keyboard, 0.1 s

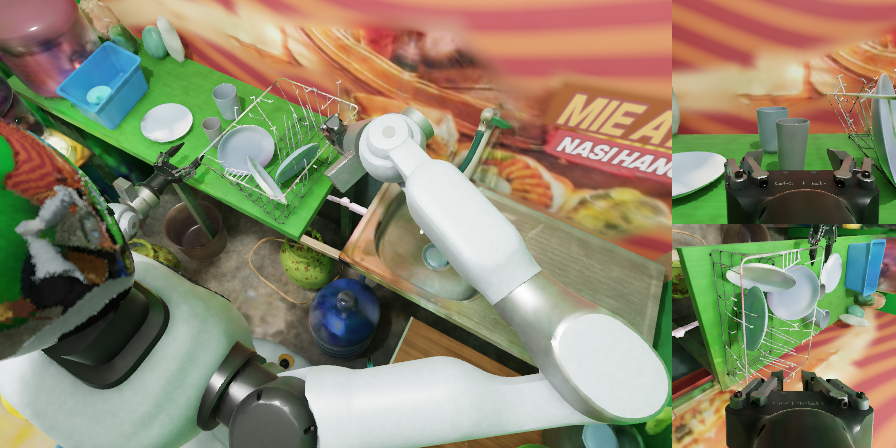R -25 611 552, -38 62 69, -59 -73 34, 21. L -419 862 714, 49 5 87, 87 0 -49, 77. Camera 1224, 0 88 48, 100 0 0

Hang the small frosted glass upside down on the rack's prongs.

L> d4 f10 w5
